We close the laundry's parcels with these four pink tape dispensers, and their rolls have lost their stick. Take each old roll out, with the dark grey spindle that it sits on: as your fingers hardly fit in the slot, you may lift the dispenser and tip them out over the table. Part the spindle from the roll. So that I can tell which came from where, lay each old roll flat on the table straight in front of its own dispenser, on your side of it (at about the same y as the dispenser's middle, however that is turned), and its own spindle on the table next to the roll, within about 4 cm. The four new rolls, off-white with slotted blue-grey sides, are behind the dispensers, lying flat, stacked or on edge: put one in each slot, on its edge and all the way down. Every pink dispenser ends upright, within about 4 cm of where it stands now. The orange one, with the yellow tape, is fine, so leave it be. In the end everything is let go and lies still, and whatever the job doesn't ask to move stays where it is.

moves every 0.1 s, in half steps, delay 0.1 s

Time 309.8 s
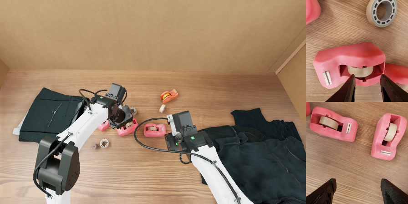C560 R524691316487592537595501531057 L474704340530595513585467541032

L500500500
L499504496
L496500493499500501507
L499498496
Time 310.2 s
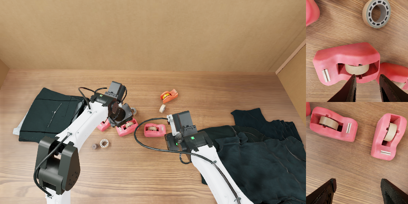C560 R524691316487592537595501531057 L474704340530594513585467541029

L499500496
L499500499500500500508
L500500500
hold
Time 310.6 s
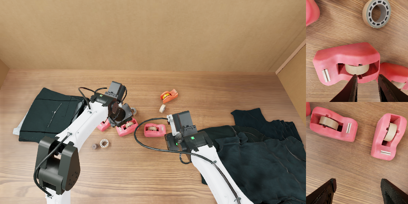C560 R524691316487592537595501531057 L474704340530595513585467541027

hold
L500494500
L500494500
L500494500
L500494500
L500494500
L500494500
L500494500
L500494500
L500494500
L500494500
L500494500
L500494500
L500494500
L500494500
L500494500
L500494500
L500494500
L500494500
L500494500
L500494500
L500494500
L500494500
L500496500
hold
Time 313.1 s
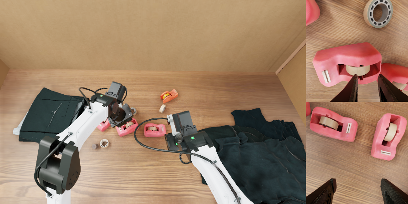C560 R524691316487592537595501531057 L474705340530595513585468541027

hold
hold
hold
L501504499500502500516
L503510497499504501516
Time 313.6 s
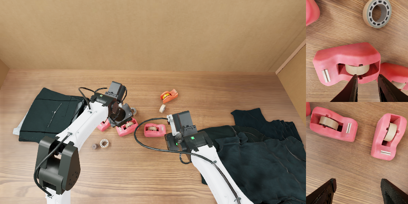C560 R524691316487592537595501531057 L474704340530595513585467541034

L504514496499506501508
L504518496499508501500
L503524495497508503500
L505530493494508503500
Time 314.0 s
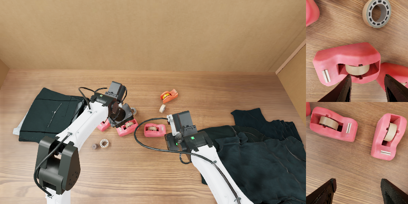C560 R524691316487592537595501531057 L474704340530595513586467540042

L505530493494506503500
L505530493494506503500
L503530495494504503500
L505530493494504503500
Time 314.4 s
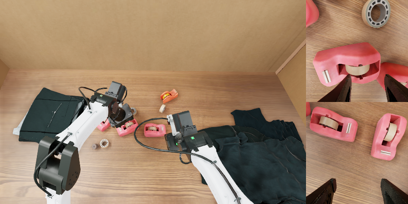C560 R524691316487592537595501531057 L474704340530595513586467539042

L505530493494504503500
L503530495494504503500
L505530493494504503500
L503530495494504503500
L505530493494504503500
L505530493494504503500
L503530495494504503500
L505530493494504503500
L503530495494504503500
L505530493494504503500
L503530495494504503500
L505530493494504503500
L505530493494504503500
L505530493494504503500
L503530495494504503500
L503530495494504503500
L503528495494504503500
L502528493494504503500
L502528493494502503500
L502528493494502503500
L502528493494502503500
L502528493494502503500
L500536494491502502500
L497542494490500504500
L497540494490500504500
L496532496491500502500
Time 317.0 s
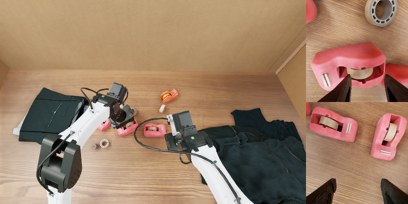C560 R524691316487592537595501531057 L474708339529595510587470540042

L496528496494500503500
L496530496494500503500
L497532494491500502500
L496534493491500502500
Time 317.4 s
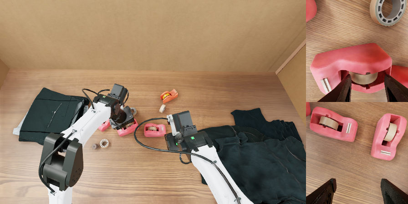C560 R524691316487592537595501531057 L474711338528596507587471540042

L497534494491500502500
L496526496494500503500
L499510499497500500500
L499496501500500500500
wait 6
L500498503
L500498503
L500498503
hold
hold
L500498503
L500498503
L500498503
L500498503
L500498503
L500498503
hold
hold
hold
L501498501501500499495
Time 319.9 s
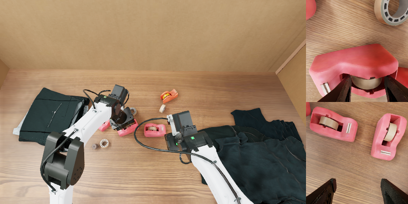C560 R524691316487592537595501531057 L474712338528596507587472540042

L501498501500500500495
L501500501500500500494
L501500501500500500494
L500502500500500500494
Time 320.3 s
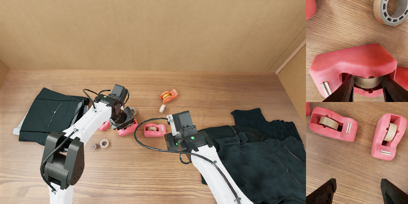C560 R524691316487592537595501531057 L474711338528596507587472540035

L500502500500500500494
L500502500500498500495
L500502500500498500495
L500502500500498500507
